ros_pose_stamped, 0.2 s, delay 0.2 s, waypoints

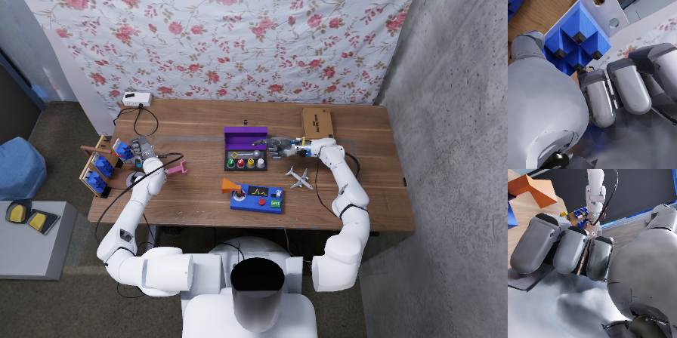R 556 -38 257, -55 73 41, -30 -63 72, 66, tips -67 -126 230, -65 -207 232, -21 -142 134, -1 -145 130, 17 -145 120. L 592 576 123, 4 100 -4, 100 -4 0, 51, tips -81 138 217, -83 204 217, -35 150 115, -16 152 116, 7 158 113. Camera -142 16 1306, 49 -2 -87, 0 -100 2
right_pose: {position: {x: 0.5562, y: -0.0385, z: 0.2574}, orientation: {x: -0.330, y: 0.430, z: 0.840, w: 0.011}}
right_gripper: {position: 0.0665}
right_thumb: {thumb_x: -0.0670, thumb_y: -0.1260, thumb_z: 0.2298}
right_index: {index_x: -0.0649, index_y: -0.2066, index_z: 0.2320}
right_middle: {middle_x: -0.0205, middle_y: -0.1416, middle_z: 0.1337}
right_ring: {ring_x: -0.0007, ring_y: -0.1448, ring_z: 0.1299}
right_little: {little_x: 0.0172, little_y: -0.1455, little_z: 0.1196}
left_pose: {position: {x: 0.5921, y: 0.5762, z: 0.1226}, orientation: {x: -0.521, y: -0.499, z: -0.500, w: 0.479}}
left_gripper: {position: 0.0507}
left_thumb: {thumb_x: -0.0812, thumb_y: 0.1380, thumb_z: 0.2166}
left_index: {index_x: -0.0828, index_y: 0.2037, index_z: 0.2170}
left_middle: {middle_x: -0.0354, middle_y: 0.1499, middle_z: 0.1150}
left_ring: {ring_x: -0.0156, ring_y: 0.1517, ring_z: 0.1159}
left_little: {little_x: 0.0074, little_y: 0.1576, little_z: 0.1135}

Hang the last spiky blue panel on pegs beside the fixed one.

right_pose: {position: {x: 0.5564, y: -0.0383, z: 0.2587}, orientation: {x: -0.327, y: 0.427, z: 0.843, w: 0.009}}
right_gripper: {position: 0.0693}
right_thumb: {thumb_x: -0.0666, thumb_y: -0.1269, thumb_z: 0.2299}
right_index: {index_x: -0.0649, index_y: -0.2064, index_z: 0.2321}
right_middle: {middle_x: -0.0206, middle_y: -0.1417, middle_z: 0.1336}
right_little: {little_x: 0.0172, little_y: -0.1455, little_z: 0.1195}
left_pose: {position: {x: 0.5981, y: 0.6042, z: 0.1206}, orientation: {x: -0.512, y: -0.503, z: -0.497, w: 0.488}}
left_gripper: {position: 0.0237}
left_thumb: {thumb_x: -0.0813, thumb_y: 0.1378, thumb_z: 0.2166}
left_little: {little_x: 0.0073, little_y: 0.1577, little_z: 0.1134}
